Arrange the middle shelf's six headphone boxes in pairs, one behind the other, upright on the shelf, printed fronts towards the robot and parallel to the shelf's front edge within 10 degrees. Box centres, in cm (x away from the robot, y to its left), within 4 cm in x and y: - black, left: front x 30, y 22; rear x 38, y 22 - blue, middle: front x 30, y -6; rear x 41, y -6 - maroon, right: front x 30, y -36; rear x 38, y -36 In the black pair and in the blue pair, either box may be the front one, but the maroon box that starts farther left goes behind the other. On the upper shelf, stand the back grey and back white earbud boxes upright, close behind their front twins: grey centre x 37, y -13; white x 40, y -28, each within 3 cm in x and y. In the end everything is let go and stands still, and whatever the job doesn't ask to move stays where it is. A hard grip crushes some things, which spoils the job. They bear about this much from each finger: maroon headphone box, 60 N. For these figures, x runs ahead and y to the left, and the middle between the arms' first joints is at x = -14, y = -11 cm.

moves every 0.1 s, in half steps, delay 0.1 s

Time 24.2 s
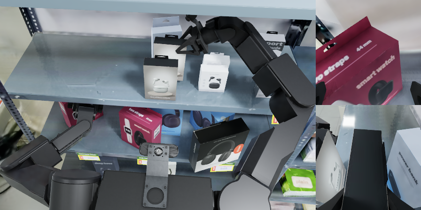C549 R517645441415553507507498600040e602641382 L419729459477541589595531510099e381707362

R508528495
R506532496
R508532495
R510530495
R508524495
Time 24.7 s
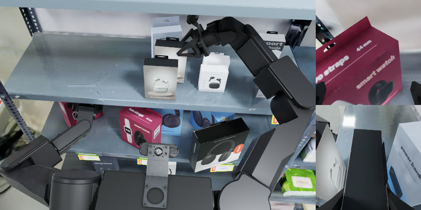C549 R517649440415552507507499600040e603643382 L419729459477541589595531510099e381707362

R506520498
R506516496
R506516496
R506516496
R506516496
R504512498
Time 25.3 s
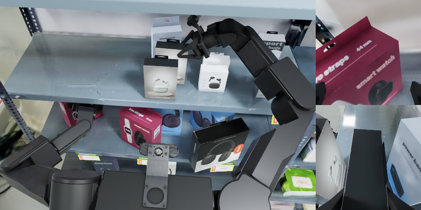C549 R518650440415553506507499600040e603644382 L419729459477541589595531510099e381707362

R502506500
R500504500
R500504500
R500504500
R500504500
R500504500
hold
R500504500
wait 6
R500504500500498500514
R500504500500498500513
R500500502498500500510
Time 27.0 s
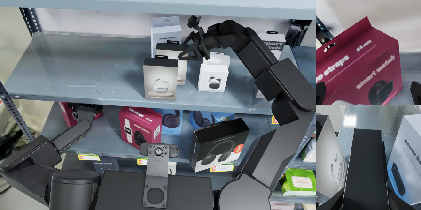C549 R518652440415553505506500600050e604644382 L419729459477541589595531510099e381707362

R500492502
R498488502
R498492500
R512468501
R524444500
